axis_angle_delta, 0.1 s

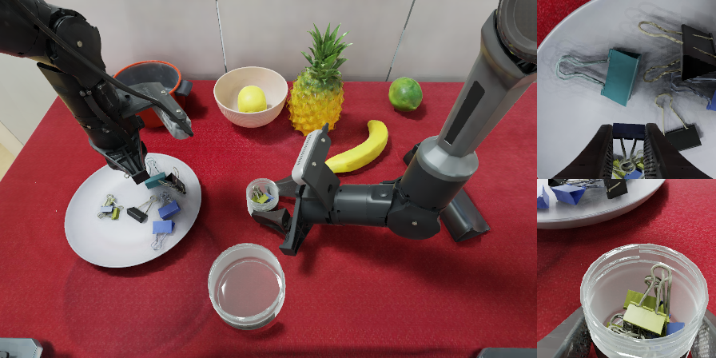R 266 -8 26, 30 85 -44, 94 -34 -1, 51. L 297 200 79, 8 1 -100, -79 -61 -7, 16. Camera -2 -22 458, 59 2 -81, 2 -100 -1

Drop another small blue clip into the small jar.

right rotation: -0.13 -0.76 0.64 0.1; gripper: 4.7
left position: -0.8 -4.6 1.9; rotation: -0.63 0.19 -0.76 7.3; gripper: 0.9
